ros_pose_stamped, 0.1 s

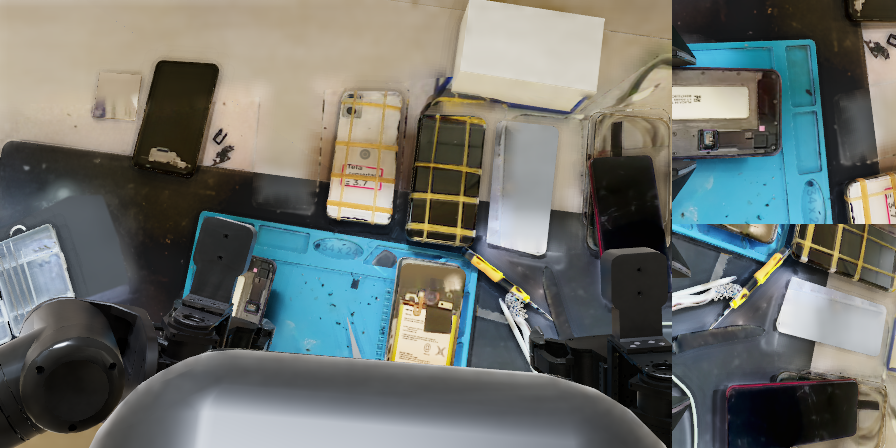R 218 -243 73, 36 6 -93, 17 -98 0, 86. L 195 135 39, 26 -4 -97, -17 -99 -1, 70. Camera 158 11 934, 17 2 -98, 10 -99 0
right_pose: {position: {x: 0.2180, y: -0.2427, z: 0.0734}, orientation: {x: -0.979, y: -0.086, z: -0.186, w: 0.015}}
right_gripper: {position: 0.0860}
left_pose: {position: {x: 0.1947, y: 0.1346, z: 0.0391}, orientation: {x: 0.988, y: -0.084, z: 0.131, w: 0.007}}
left_gripper: {position: 0.0703}

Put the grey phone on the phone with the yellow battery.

right_pose: {position: {x: 0.2179, y: -0.2425, z: 0.0734}, orientation: {x: -0.979, y: -0.086, z: -0.185, w: 0.015}}
right_gripper: {position: 0.0866}
left_pose: {position: {x: 0.1959, y: 0.0865, z: 0.0494}, orientation: {x: 0.989, y: -0.074, z: 0.129, w: 0.014}}
left_gripper: {position: 0.0559}
